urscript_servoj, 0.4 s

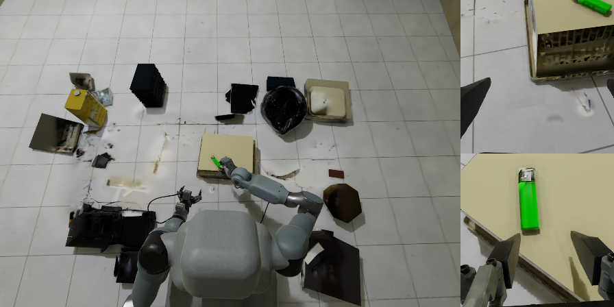R joints -27 59 -44 101 74 -41 39, 444 33 187, 43 33 -84, 60 -80 -1, 51. L joints 116 -72 -28 -123 -10 15 -2, 290 207 212, 79 -13 -60, -17 -99 -1, 101. Camera 77 -9 1464, 33 0 -94, 4 -100 2
servoj([-0.4792, 1.0214, -0.7665, 1.7612, 1.2915, -0.7196, 0.6774]) # right
rq_move(128) # right
servoj([2.0177, -1.2628, -0.4966, -2.1417, -0.1728, 0.2571, -0.0425]) # left
rq_move(0) # left

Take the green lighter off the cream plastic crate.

servoj([-0.2723, 1.1682, -0.9277, 1.5895, 1.4574, -0.7178, 0.6958]) # right
rq_move(130) # right
